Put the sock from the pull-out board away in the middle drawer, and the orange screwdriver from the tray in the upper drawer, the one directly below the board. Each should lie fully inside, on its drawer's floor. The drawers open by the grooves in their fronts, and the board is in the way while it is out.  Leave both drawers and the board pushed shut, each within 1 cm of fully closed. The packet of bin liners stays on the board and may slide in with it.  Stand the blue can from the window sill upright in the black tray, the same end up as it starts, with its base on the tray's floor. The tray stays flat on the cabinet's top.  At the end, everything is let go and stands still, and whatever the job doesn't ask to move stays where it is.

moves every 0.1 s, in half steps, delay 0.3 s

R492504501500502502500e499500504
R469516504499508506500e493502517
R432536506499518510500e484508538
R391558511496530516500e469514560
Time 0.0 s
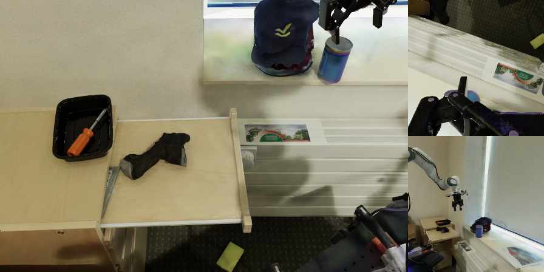C547 R579604415525597498407523471088e585496307

R352580515493540517500e450522582
R324598517492550517500e428532597
R302610514492558515500e403542601
R286620510493566509500e376554593
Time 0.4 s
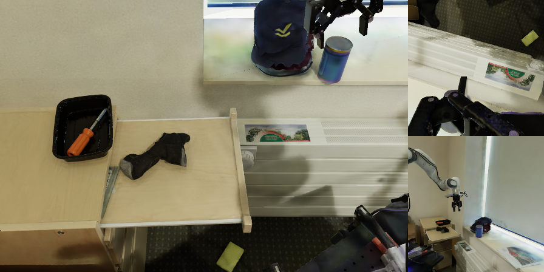C547 R567610415518598494403516482088e582498312

R281622505495572503500e351566578
R280622499499574496500e335578555
R284616495503574492500e324588527
R289608492510572489500e320594499
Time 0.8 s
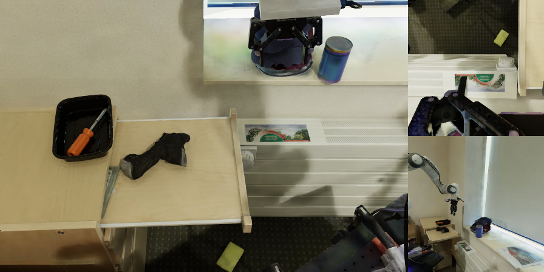C547 R539624413507599486401508507088e571502322

R296596489516568490500e326598471
R304582486521562491500e338600447
R317566482523554493500e356596431
R335550480525546495500e380590424
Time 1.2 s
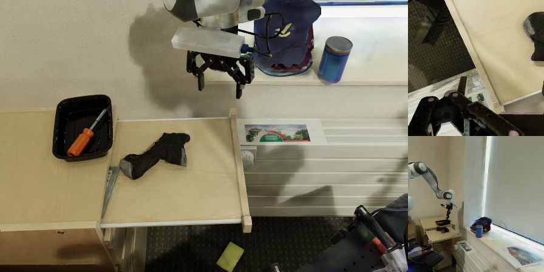C547 R502643408502599484412509547088e545515325

R359536482522538499500e404580426
R391524486520530501500e428564437
R430512498514522500500e454546455
R465504507510514499500e475528476
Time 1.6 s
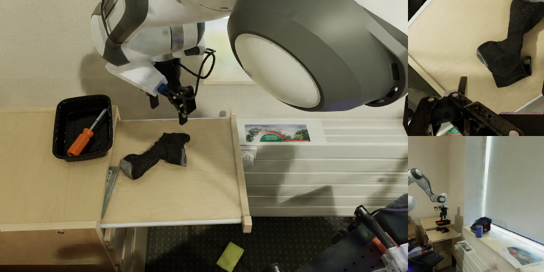C547 R474652402501600494426505567088e527526316

R488500512506508501500
R500496514502506502500
R503496510
R499496506
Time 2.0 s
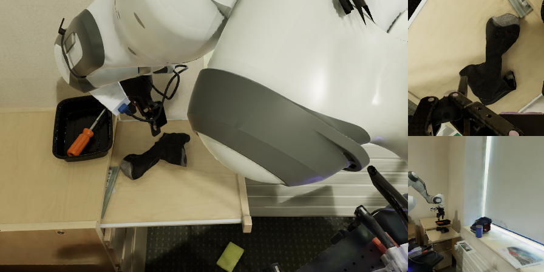C547 R465654400501600500431501572088e520532310

hold
hold
hold
R500522500500508502492
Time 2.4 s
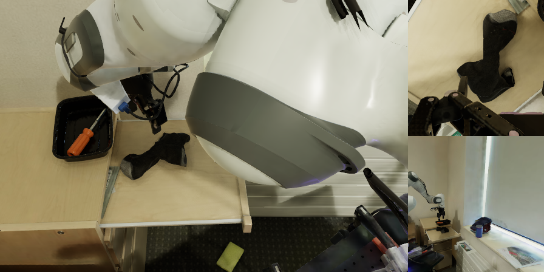C547 R466653401501600501432500573088e519533310

R502544500500512502492
R506582503500518502494
R510612503500522500500
R511628506500524500500
R509632507500524500500
R503612508502518500500
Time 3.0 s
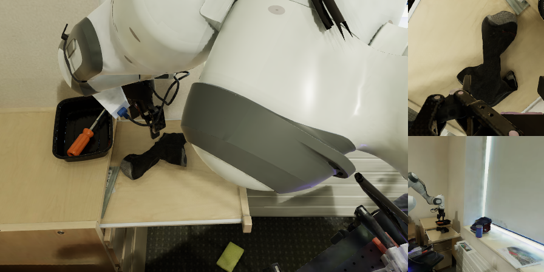C547 R466661401500600500437500578080e517537311

R497590508502514502500
R493572507502508502500
R489560505
R489554505
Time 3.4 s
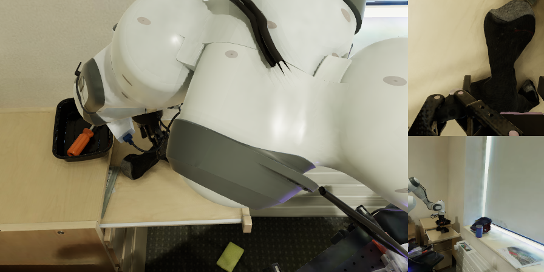C547 R469679401501600500446500584080e513546313

R489552505
R491538505500502502460
R493524505500502502460
R493510503500502502460
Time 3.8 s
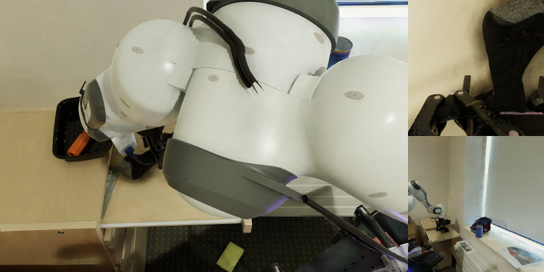C547 R468687401501600501447500585080e511552315

R492504501499502504460
R492500501497502504460
R494500499497500504460
R496502499498500502460
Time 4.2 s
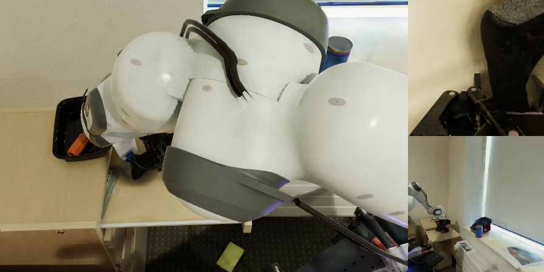C547 R468690402501600501447500585054e511555316

R496502497498500502469
R497502495498500502471
R497502495498500502471
R497504495498500502471
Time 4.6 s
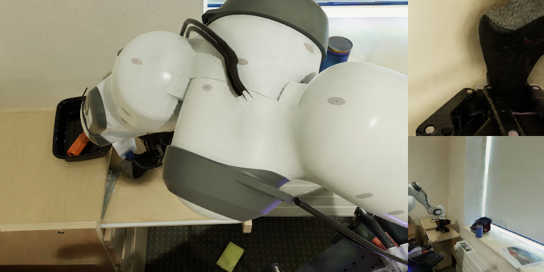C547 R468690402501600501447499585029e511555316

R497504495
R499502496
R498502498
R498502498
R498478498
R497454495498498502490
R488408488497480504490
R481368475497462506490
R472334456495440507490
R471316437493426509490
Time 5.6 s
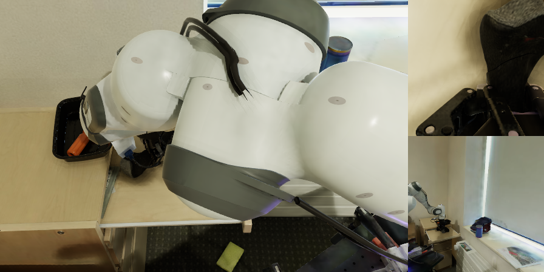C547 R467687403500600502446498584029e512552315

R471330423495414509490
R472352415497406510490
R470392411499402508490
R468424411503400507490
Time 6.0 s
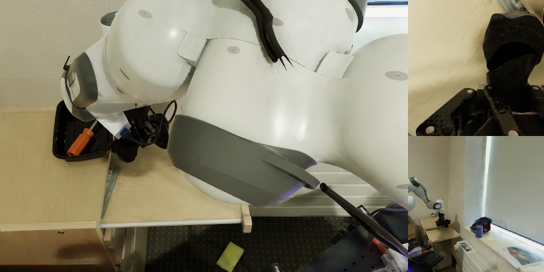C547 R458664402494600503422494563029e516541312

R462456412505400507490
R455476419509400509490
R452490424512400512490
R450496428514400512490
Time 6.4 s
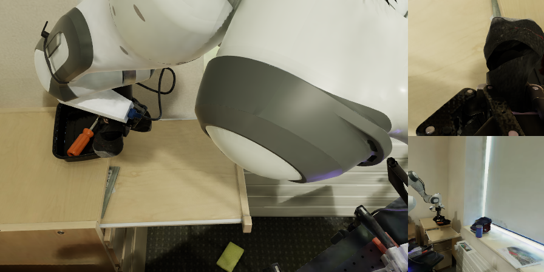C547 R450651393489599501404489525029e521530309

R449498430514400512490
R449496434514400512490
R448494438512400514490
R444490439514400514490
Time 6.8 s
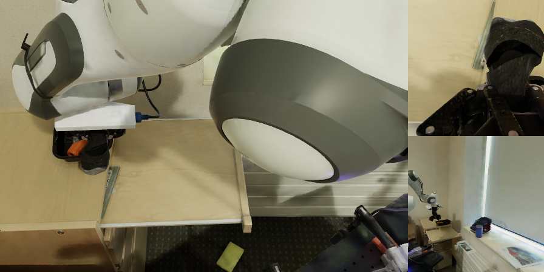C547 R439651381483598500406483470029e523528308

R439490443514398514490
R437492445514398514490
R434518452514406514490
R431544462514414512490
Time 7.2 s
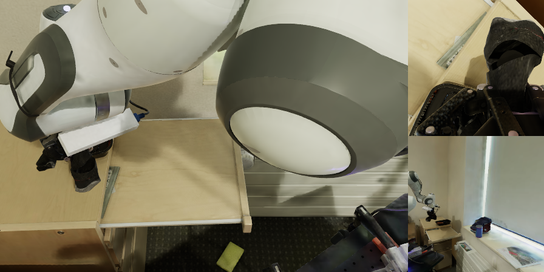C547 R431652372478597497428481433029e523528309

R439582485511438510490
R445612504509460505490
R457620518508478503490
R463614521506488503490
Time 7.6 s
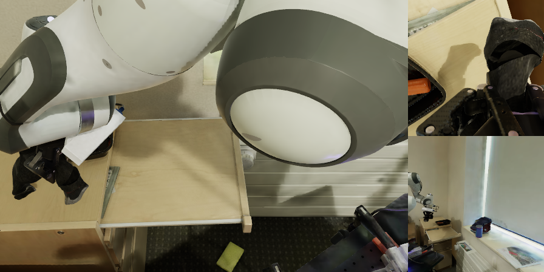C547 R421654363473596491466482408029e522531312

R469592516504492503490
R474570510502494502490
R479540507501496504490
R488526502
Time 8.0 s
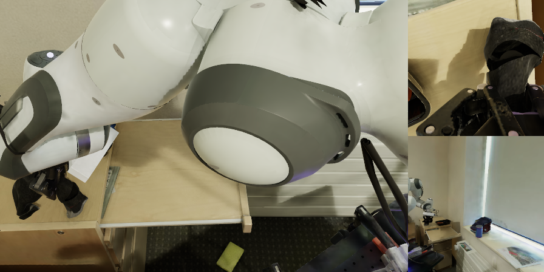C547 R416672364474596490477484404029e516543316

R496522499
R500522500
R500522498
R502522498
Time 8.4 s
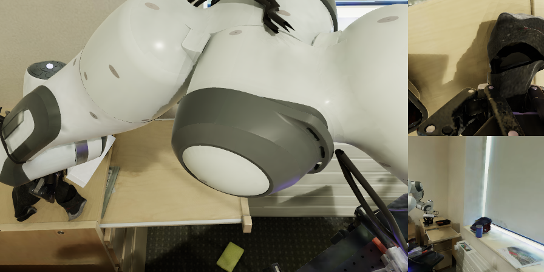C547 R414674365473596491477484404027e514548317

R502522498
R502522498
R504522499
R504522499
R504522499
R504522499
R504522499
R504522499
R504522499
R505520497
R505520497
